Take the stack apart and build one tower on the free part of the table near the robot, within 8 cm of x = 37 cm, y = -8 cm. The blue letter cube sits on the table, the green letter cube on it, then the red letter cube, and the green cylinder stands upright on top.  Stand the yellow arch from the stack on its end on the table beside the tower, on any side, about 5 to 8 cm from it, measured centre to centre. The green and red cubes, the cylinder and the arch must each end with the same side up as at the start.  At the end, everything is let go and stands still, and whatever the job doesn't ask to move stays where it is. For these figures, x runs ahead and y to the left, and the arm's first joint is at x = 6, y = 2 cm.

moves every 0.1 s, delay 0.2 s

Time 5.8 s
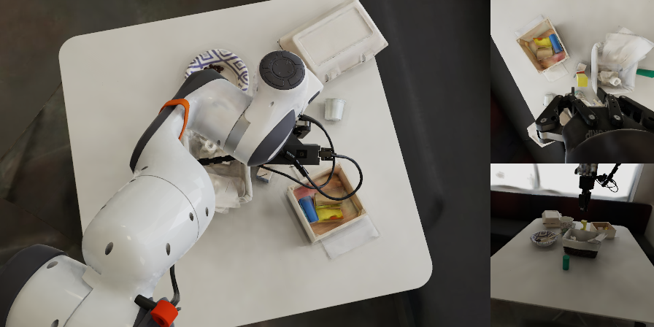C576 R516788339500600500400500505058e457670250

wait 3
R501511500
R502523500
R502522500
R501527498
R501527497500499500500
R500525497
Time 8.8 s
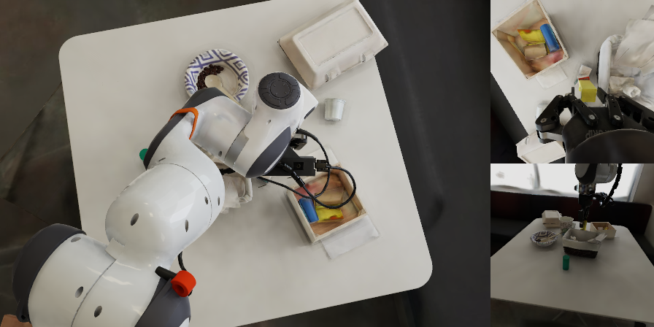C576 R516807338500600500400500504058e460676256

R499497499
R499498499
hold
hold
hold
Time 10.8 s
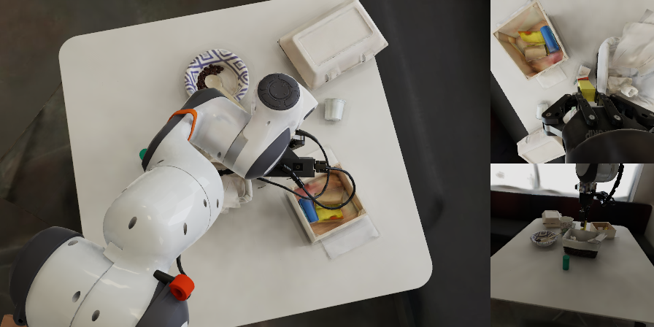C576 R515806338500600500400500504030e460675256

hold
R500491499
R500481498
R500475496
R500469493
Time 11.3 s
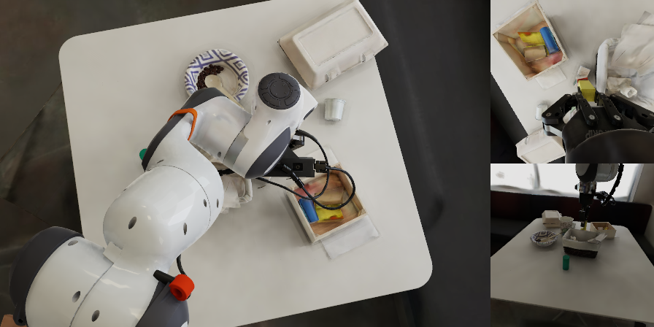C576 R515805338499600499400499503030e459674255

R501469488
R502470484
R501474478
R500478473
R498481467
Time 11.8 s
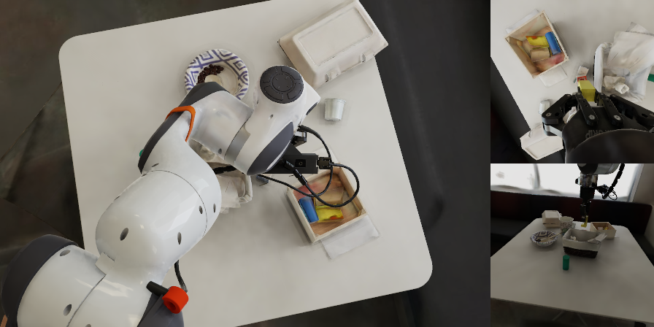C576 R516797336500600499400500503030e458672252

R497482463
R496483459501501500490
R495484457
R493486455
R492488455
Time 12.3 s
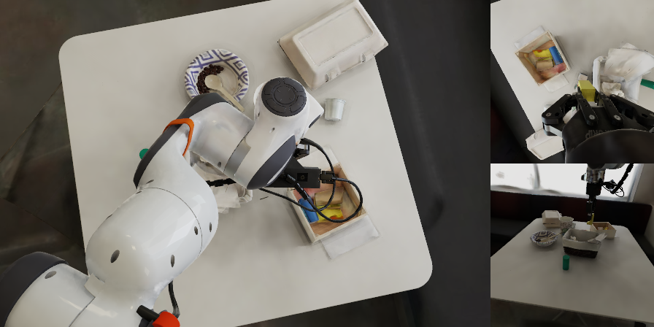C576 R516793327499600498400499505030e456667245

R489490454503500499490
R487491454503501498490
R485493456504501498490
R483494457504501498490
R481496460504501498490
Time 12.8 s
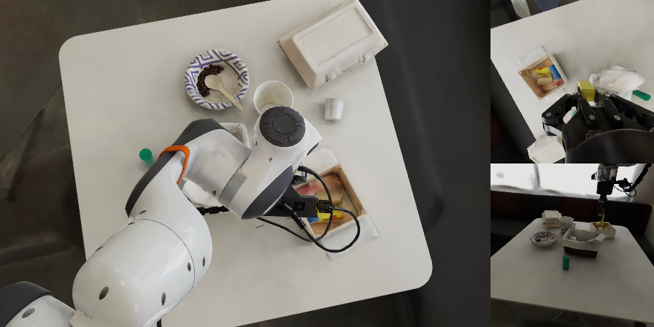C576 R513792313498600496400498506030e453662236

R480497461504501497490
R476498462504502497490
R473499462504503497490
R470500465505503497490
R469501467505503497490
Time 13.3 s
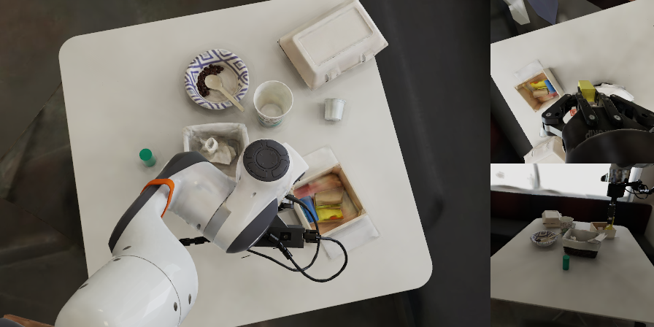C576 R506793300498600496400498506030e449658226

R467503470505503497490
R464505473505503498490
R463506478505503498490
R464507481504503497490
R466509485504503497490
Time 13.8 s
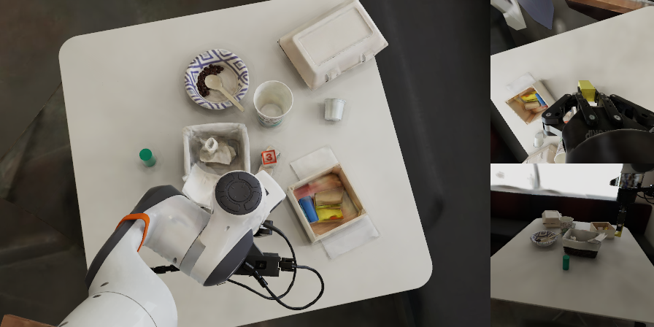C576 R495796289497600496400498508030e445655217

R467511487504503497490
R469514490505503497490
R471515491505503498490
R473517493505503498490
R476518495504502498490
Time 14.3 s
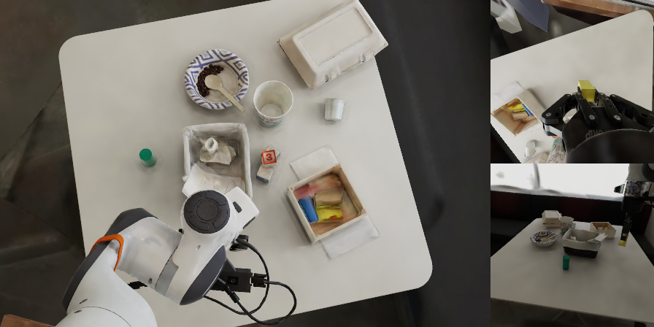C576 R483802283498600496400499510030e443655214

R479521497504502498490
R482523499504503498490
R486527500503503498490
R489528501503503499490
R492522502503503499490
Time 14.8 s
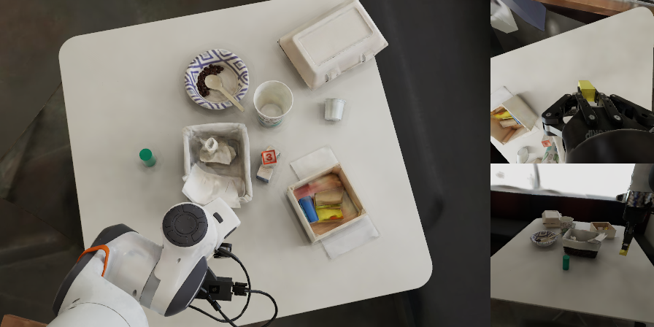C576 R477809281499600497400499510030e443655217

R494520502503503499490
R495517502503503499490
R496515502503503499490
R496514502503503499490
R496511503503503499490
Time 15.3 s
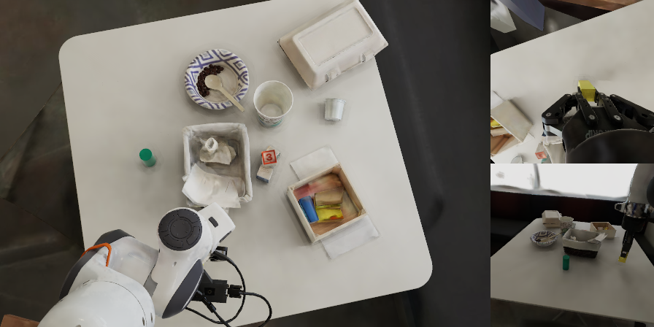C576 R476816281499600497400500510030e446657225

R496510503504503499490
R496509503504503499490
R496509502504502499490
R496508501503502500490
R497506501503502500490
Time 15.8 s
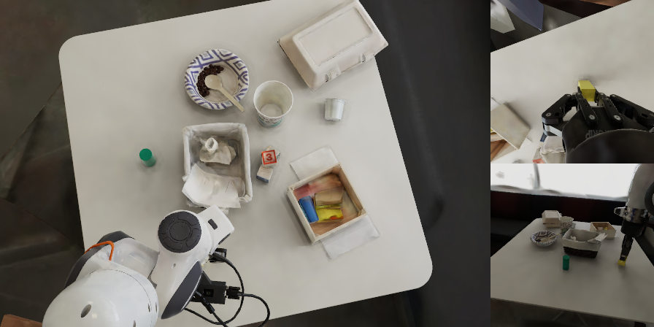C576 R476820280500600497401500511030e447658229

R498504501503501499490
R500501502503500499490
R500501502503500499490
R500501502503500499490
R500501502503500499490
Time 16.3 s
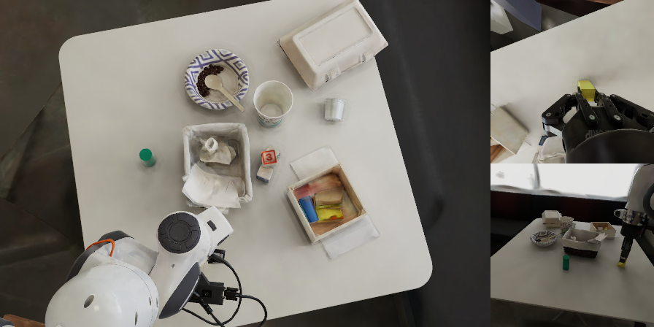C576 R475821280499600497401499512030e448659231

R500501501503500499490
hold
R498501498
R498500498
R498500498
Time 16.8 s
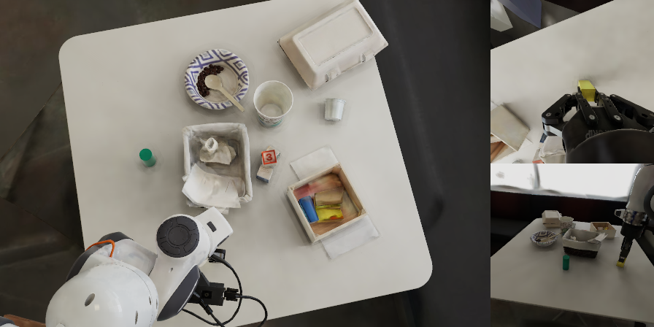C576 R475821281500600500401500512030e448659231

R498500498
R498500498
R498500498
R498500498500500500525
R498500498500500500525
R498500498499500500524
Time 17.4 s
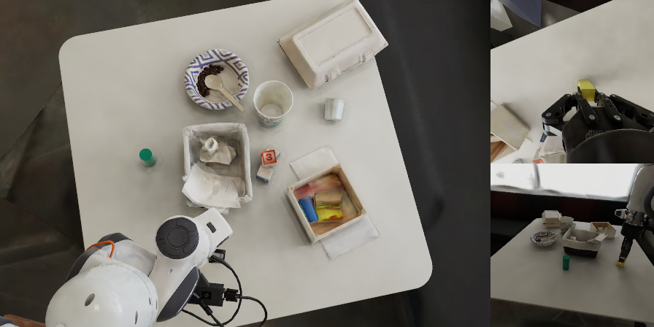C576 R475821281500600500401500512034e448659231

R499500500500500500515
R500499501500500500506
hold
hold
hold
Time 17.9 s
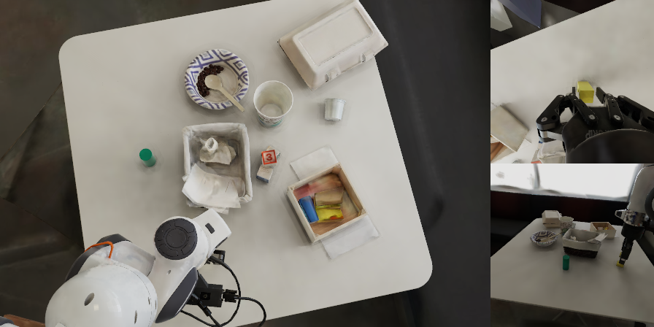C576 R475821281500600500401500511054e447658230

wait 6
R500488499
R499476497
R500467497500502500500
R499461497499504500500
R500460499499507500500
R501462499499508500500
R504466501499509500500
R507470503499510500500
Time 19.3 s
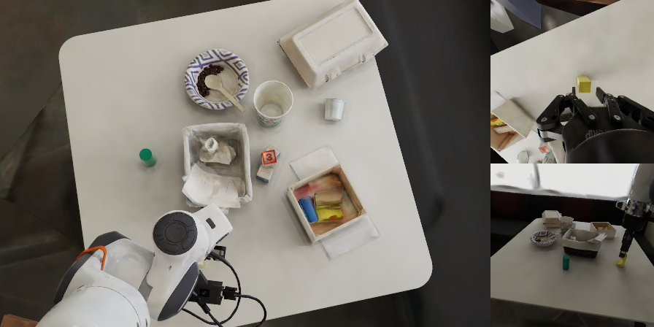C576 R475811283500600501401500516054e444656220

R511474506498511500500
R514477508498511500500
R517479512498513500505
R520481515498515500505
R522483519497517500505
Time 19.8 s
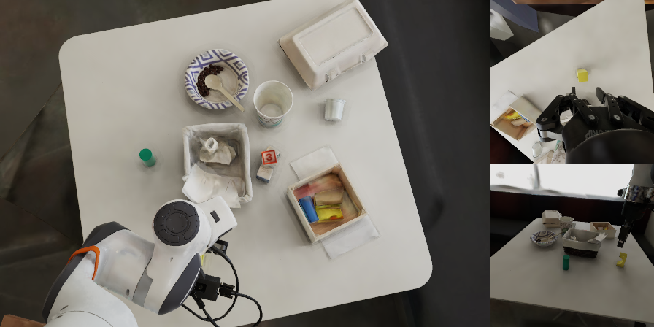C576 R478802287500600502404500528055e441655212

R524485522497518501500
R525490525497520501500
R526495527497521501500
R528500531496523502500
R530504535496525502500
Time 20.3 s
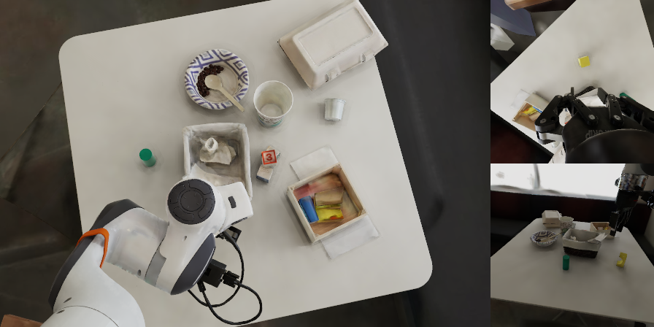C576 R485794296501600504412500547060e442655215

R531507538496527502505
R532509540496528502505
R532511540496529503500
R533513540496529503500
R533514540496528503500
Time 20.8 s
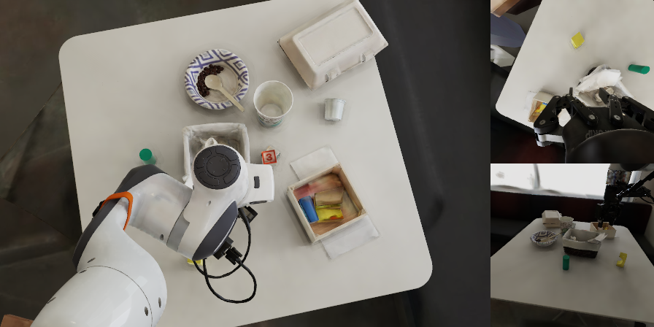C576 R496794311502600503433499575066e448658227

R533516540496527502500
R533518540497526502500
R533520540497525502500
R531522536497522502500
R528523531497519502500
